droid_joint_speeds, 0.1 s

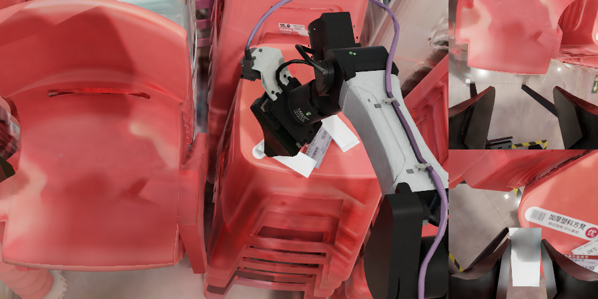R joints 6 121 106 -60 -30 -45, 435 -138 139, 17 53 -83, 83 -53 -17, 36. L joints 15 75 79 -58 23 -10, 306 259 281, 63 -23 -74, 15 -90 41, 70. Camera 2 -1 928, 47 -6 -88, -3 -100 6

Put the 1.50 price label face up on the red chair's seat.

[-0.01, -0.11, -0.35, 0.44, -0.32, 0.68, 0.66, 0.09, -0.08, -0.49, 0.62, 0.47, -0.40, 0.25]
